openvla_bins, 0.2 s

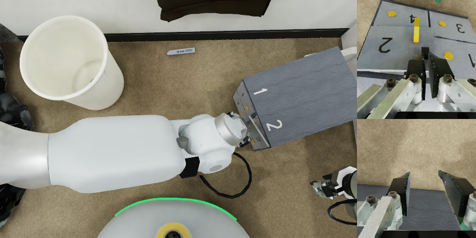R 376 166 625, 7 19 98, -92 40 -1, 40. L 194 16 676, 49 -9 87, -50 -84 20, 9. Camera 860, -7 -19 -98

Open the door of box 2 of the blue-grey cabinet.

128 128 128 128 128 128 101 121 136 127 126 123 99 0
